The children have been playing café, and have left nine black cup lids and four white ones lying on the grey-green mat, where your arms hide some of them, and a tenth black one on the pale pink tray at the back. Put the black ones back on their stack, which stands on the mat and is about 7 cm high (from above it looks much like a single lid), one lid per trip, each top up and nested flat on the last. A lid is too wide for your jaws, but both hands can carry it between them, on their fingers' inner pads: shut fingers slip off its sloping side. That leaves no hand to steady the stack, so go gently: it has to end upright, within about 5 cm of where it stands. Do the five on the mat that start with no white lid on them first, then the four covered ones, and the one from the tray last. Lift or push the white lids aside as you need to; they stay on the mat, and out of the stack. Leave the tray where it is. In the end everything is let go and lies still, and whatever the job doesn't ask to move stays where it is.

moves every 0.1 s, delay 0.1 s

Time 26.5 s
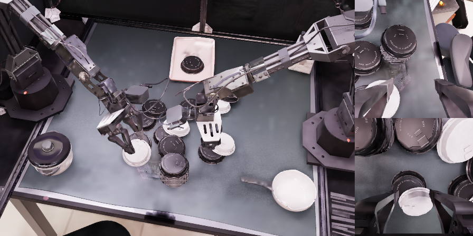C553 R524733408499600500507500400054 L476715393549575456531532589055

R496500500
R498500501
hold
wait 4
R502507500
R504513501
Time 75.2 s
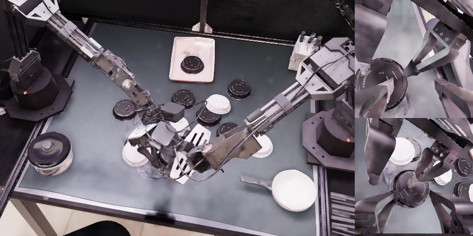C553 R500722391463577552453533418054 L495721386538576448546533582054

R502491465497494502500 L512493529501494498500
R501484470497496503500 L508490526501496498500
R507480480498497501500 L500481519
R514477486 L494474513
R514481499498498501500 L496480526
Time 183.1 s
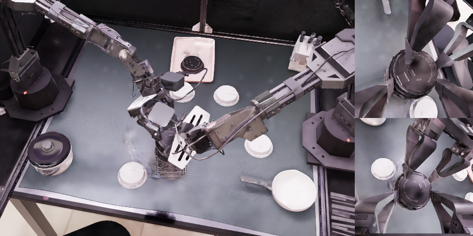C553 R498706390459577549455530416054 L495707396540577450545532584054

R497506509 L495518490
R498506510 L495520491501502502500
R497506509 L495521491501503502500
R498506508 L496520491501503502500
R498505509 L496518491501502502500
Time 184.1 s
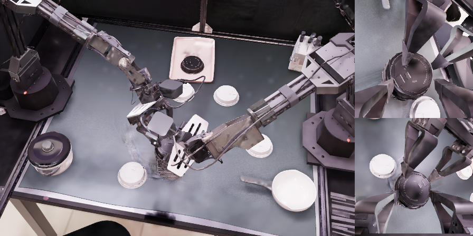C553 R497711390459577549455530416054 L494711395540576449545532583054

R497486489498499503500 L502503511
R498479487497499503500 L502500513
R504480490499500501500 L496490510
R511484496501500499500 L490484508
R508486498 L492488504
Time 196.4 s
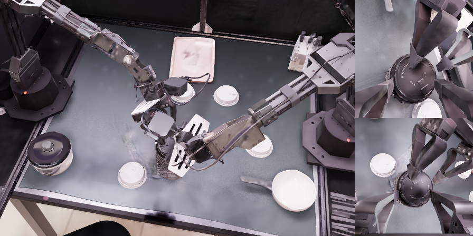C553 R498710388460577549455530416054 L497710397540577450543533584054

R510480492500499500500 L490478507500500500500
R507482496 L492485504
R503485497 L496499504
R500487499 L500508504
R499487499 L500509504
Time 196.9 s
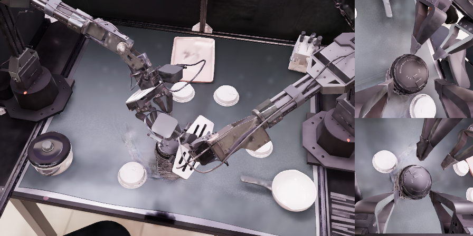C553 R501708387462578550456532416054 L494702398541576449545533583054

R499487499 L500509504
R499488499 L501510504
R499490499 L501509503
R499493500 L501509503
R499496500 L500508502
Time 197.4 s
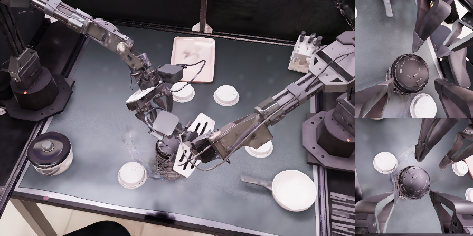C553 R501706386460577549456531416054 L494703399540576449544532584054

R499498500 L500506502
L500504502
L500502501
hold
hold
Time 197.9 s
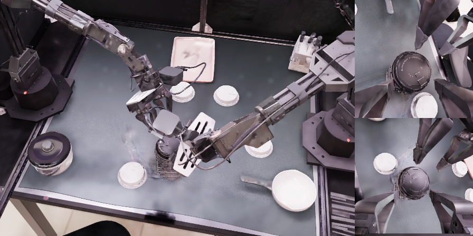C553 R501705386460577549455530416054 L494704399540577450544532584054

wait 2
R511493499 L487493500
R522487497 L474486500
R540484497 L459477500
R551485498 L447474497
R557489499 L442479496
R559495501 L440484497
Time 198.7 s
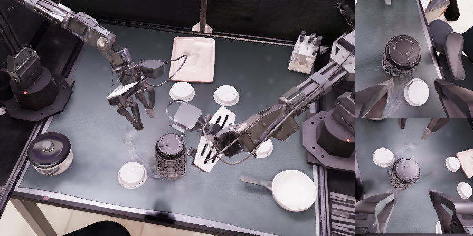C553 R517696385458577548456529415054 L478698400540577450541533585054

R549500502 L451490498
R539503502 L461493498
R523506503 L478498499
R511508503501501498500 L489498498
R505509502501501497500 L496500499
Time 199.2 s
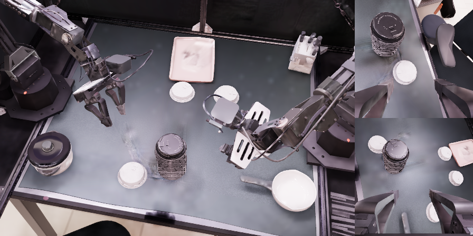C553 R531694385458577548456529415054 L464696400540577450542533584054

R503509502501502498500 L497500498
R502509502 L497500498
R502509502 L497500498
R502508502 L498499498
R502507501 L498500498
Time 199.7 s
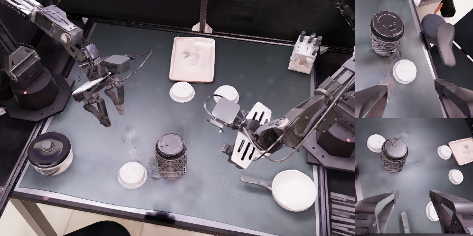C553 R531695385459577548455529415054 L463696400540577450543533584054

R501504501
R500503501
hold
hold
hold
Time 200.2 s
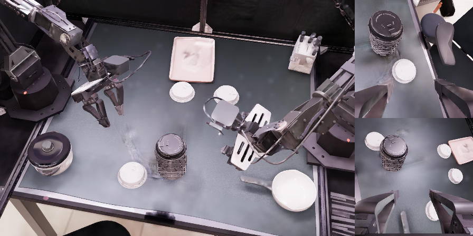C553 R532696385460577549455530416054 L463696400540577450543532584054

hold
hold
hold
hold
hold
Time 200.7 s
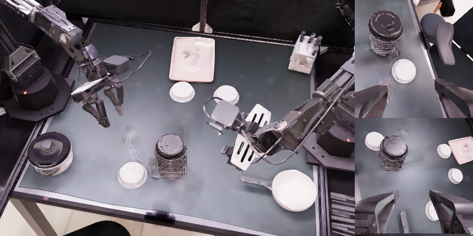C553 R532696385460577549455530416054 L463696399540577450543532584054

hold
hold
hold
hold
hold
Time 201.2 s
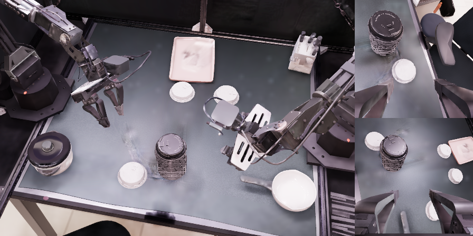C553 R532696385460577549455530416054 L463696399540577450543532584054

done
